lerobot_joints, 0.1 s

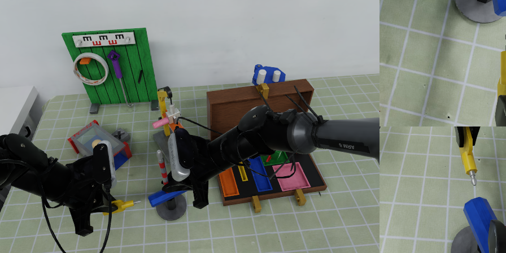R joints 37 120 -76 70 44 -112, 295 99 98, -10 76 -64, 99 13 0, 10. L joints 2 88 -41 -36 46 99, 261 216 83, 10 -39 -91, -97 -25 1, 4. Camera 18 34 588, 66 3 -75, -1 -100 -5
{"right_j1.pos": 37.4, "right_j2.pos": 119.7, "right_j3.pos": -76.4, "right_j4.pos": 69.8, "right_j5.pos": 43.6, "right_j6.pos": -111.9, "right_grip.pos": 10, "left_j1.pos": 1.6, "left_j2.pos": 88.3, "left_j3.pos": -41.5, "left_j4.pos": -35.8, "left_j5.pos": 46.0, "left_j6.pos": 99.0, "left_grip.pos": 4}

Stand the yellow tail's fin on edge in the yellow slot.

{"right_j1.pos": 37.4, "right_j2.pos": 119.7, "right_j3.pos": -76.4, "right_j4.pos": 69.8, "right_j5.pos": 43.6, "right_j6.pos": -111.9, "right_grip.pos": 0, "left_j1.pos": 1.6, "left_j2.pos": 88.1, "left_j3.pos": -41.8, "left_j4.pos": -35.5, "left_j5.pos": 46.3, "left_j6.pos": 98.6, "left_grip.pos": 0}
